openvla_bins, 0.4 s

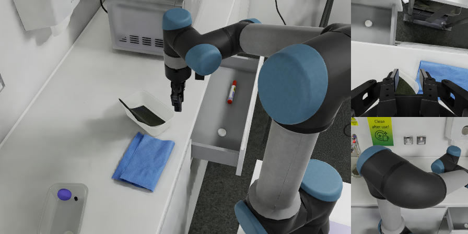R 11 -46 1265, 3 70 71, -15 71 -69, 36. Camera 1041, 0 -69 -72

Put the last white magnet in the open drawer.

69 179 86 127 156 154 108
